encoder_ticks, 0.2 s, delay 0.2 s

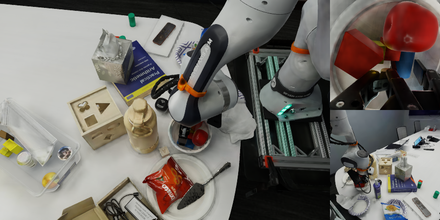R joints 1 15 27 -153 84 170 -48, 351 172 32, 6 34 -94, 18 92 34, 33. Camera 398 478 848, 2 -45 -89, -100 -5 0
2054,2221,2353,311,3000,3986,1506,33

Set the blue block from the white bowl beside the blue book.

2055,2253,2354,334,3016,3998,1481,33
